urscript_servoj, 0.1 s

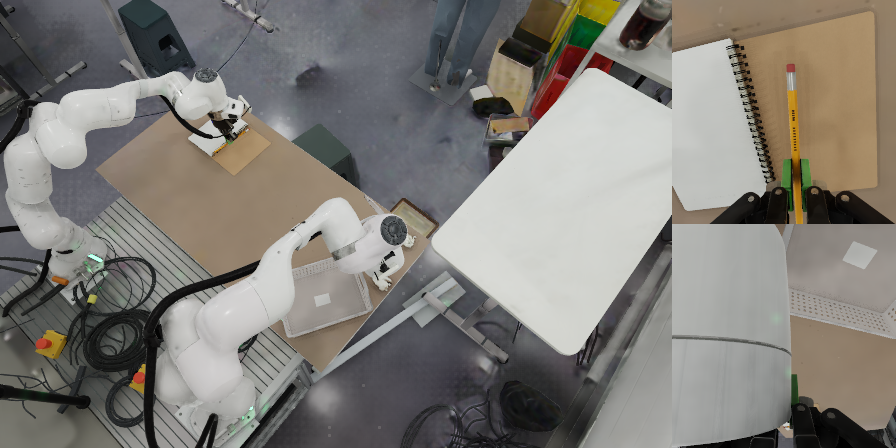R joints 25 -1 -39 -106 23 104 86, 565 -458 257, 9 38 -92, -97 26 1, 9. L joints -11 28 -4 -91 2 119 -6, 663 241 65, 0 1 -100, -14 -99 -1, 7. Camera 137 -758 1449, 33 29 -90, 64 -77 -1
servoj([0.4363, -0.0147, -0.6795, -1.8428, 0.4089, 1.8117, 1.5071]) # right
rq_move(228) # right
servoj([-0.1939, 0.4877, -0.0639, -1.5796, 0.0405, 2.0712, -0.1108]) # left
rq_move(235) # left

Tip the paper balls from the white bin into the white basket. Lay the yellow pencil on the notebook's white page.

servoj([0.4632, -0.1800, -0.5866, -1.9727, 0.0738, 1.8446, 1.6912]) # right
rq_move(255) # right
servoj([-0.1227, 0.4916, -0.0426, -1.5988, 0.0224, 2.0998, -0.0082]) # left
rq_move(255) # left
